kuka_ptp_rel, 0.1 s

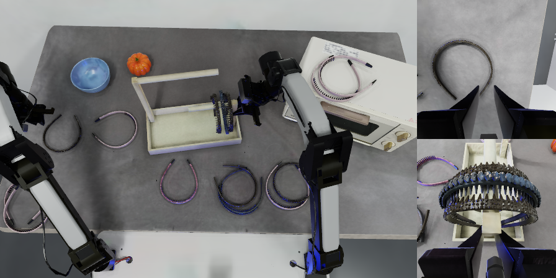R joints 15 135 124 -72 -40 -80, 438 -72 95, -10 64 -76, 99 14 -1, 15. L joints 31 145 144 -91 -1 -146, 406 554 71, -5 1 -100, 5 100 1, 22. Camera 4 0 929, 38 1 -93, 1 -100 -1

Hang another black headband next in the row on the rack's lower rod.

R: GRIP(0.0)
L: PTP_REL {A1 -0.03, A2 -0.06, A3 -0.30, A4 0.21, A5 0.00, A6 0.17}
L: GRIP(22.7)
